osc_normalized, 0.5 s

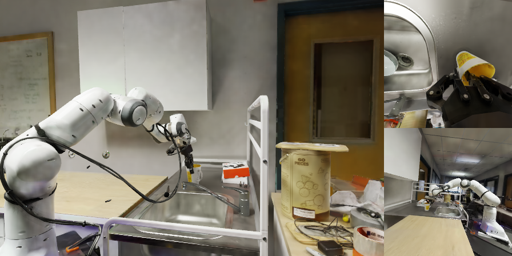R 797 160 91, 25 -12 -96, 80 58 14, 27. Camera -100 -726 403, 71 70 -5, 70 -71 -1

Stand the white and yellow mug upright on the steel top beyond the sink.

[-0.058, 0.028, 0.480, 0.004, 0.003, 0.012, -1.00]
